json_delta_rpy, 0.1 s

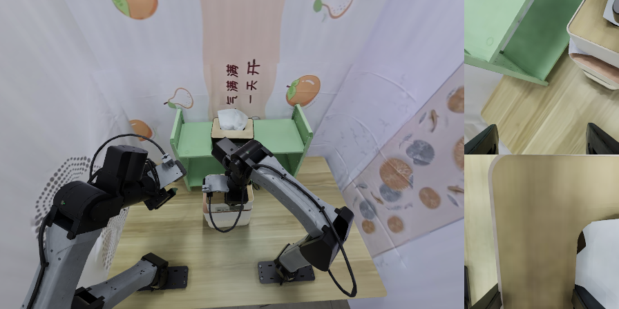R 185 -38 247, 5 21 -98, 100 2 6, 43. L 189 144 357, 63 -26 -73, -71 -56 -41, 61. Camera -122 -33 834, 65 -3 -76, -5 -100 -1

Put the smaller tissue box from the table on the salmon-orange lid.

{"right": {"position": {"x": 0.2, "y": 0.0, "z": 0.4}, "grip": 0.00}, "left": {"position": {"x": 0.3, "y": -0.1, "z": 0.3}, "grip": 0.63}}
